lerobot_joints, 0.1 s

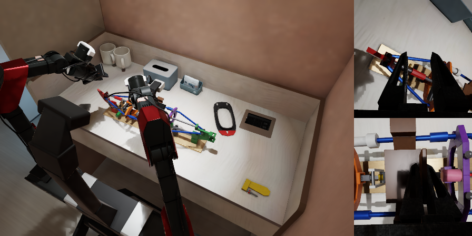R joints 50 130 -119 49 -24 39, 368 4 134, 64 9 -76, 9 -100 -4, 5. L joints -18 93 -76 33 9 -53, 349 264 200, 70 4 -71, 49 -75 44, 24. Camera -192 -428 854, 57 35 -74, 52 -85 0
{"right_j1.pos": 49.6, "right_j2.pos": 129.6, "right_j3.pos": -119.5, "right_j4.pos": 49.4, "right_j5.pos": -24.1, "right_j6.pos": 38.6, "right_grip.pos": 5, "left_j1.pos": -17.9, "left_j2.pos": 93.2, "left_j3.pos": -75.9, "left_j4.pos": 32.8, "left_j5.pos": 9.0, "left_j6.pos": -53.4, "left_grip.pos": 24}

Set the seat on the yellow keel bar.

{"right_j1.pos": 50.5, "right_j2.pos": 129.6, "right_j3.pos": -117.9, "right_j4.pos": 47.7, "right_j5.pos": -24.3, "right_j6.pos": 39.0, "right_grip.pos": 0, "left_j1.pos": -17.9, "left_j2.pos": 93.2, "left_j3.pos": -75.9, "left_j4.pos": 32.8, "left_j5.pos": 9.0, "left_j6.pos": -53.4, "left_grip.pos": 24}
